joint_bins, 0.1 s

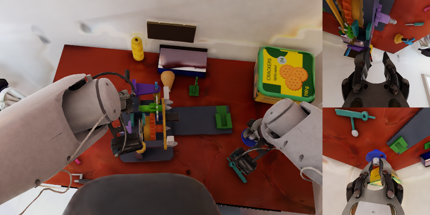R joints 81 -80 -97 -120 -60 -25 -20, 364 -315 112, 16 -4 -99, 73 67 9, 18. L joints -85 -81 57 -109 68 -39 24, 413 93 252, 38 -4 -92, -25 96 -14, 32. Camera 167 -24 852, 37 0 -93, 0 -100 0

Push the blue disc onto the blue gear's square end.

128 129 131 132 128 127 121 0 122 131 130 118 118 130 117 78
